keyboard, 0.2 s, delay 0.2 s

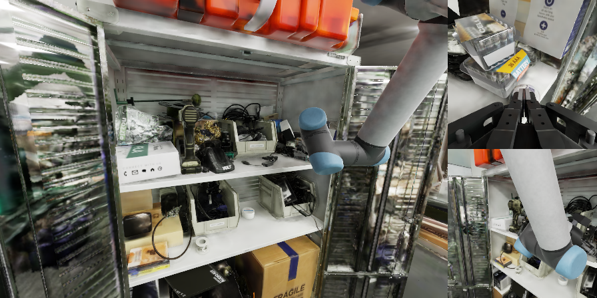R 387 174 749, 43 57 70, 85 0 -52, 1. Camera 527, 0 20 98, 100 -2 0

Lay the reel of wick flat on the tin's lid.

> a3 s2 x1
